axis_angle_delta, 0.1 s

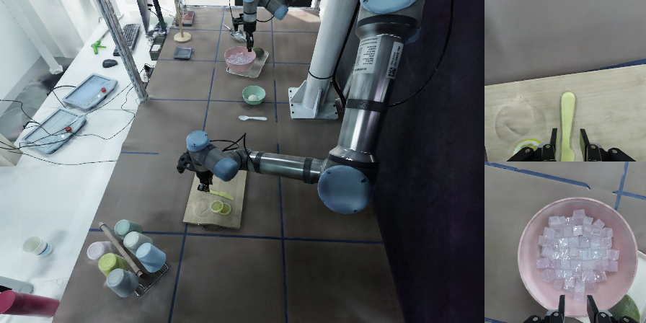R 371 -329 143, 0 0 -100, 21 -98 0, 32. L 530 600 64, 0 0 -100, -23 -97 0, 33. Camera 366 1118 1010, 2 -57 -82, -100 -3 0

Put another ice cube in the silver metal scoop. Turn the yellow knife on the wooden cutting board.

right position: -0.3 0.9 0.0; rotation: 0.03 -0.02 -1.00 0.9; gripper: 3.2
left position: 0.1 0.3 -0.7; rotation: -0.22 -0.29 -0.93 0.1; gripper: 3.3
